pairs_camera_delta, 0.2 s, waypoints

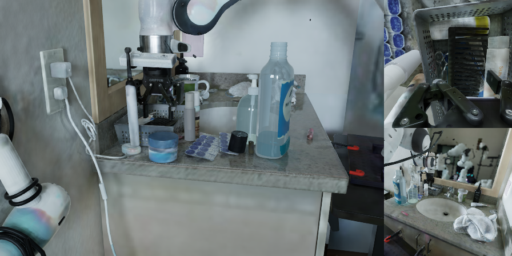R -91 -30 987, 0 96 27, -96 -8 27, 68. Camera 315, 0 -96 -29

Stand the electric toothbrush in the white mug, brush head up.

position x=+6 y=-59 z=-21 rotation rx=+0.2 ry=-1.3 rz=+0.1 grip=-1
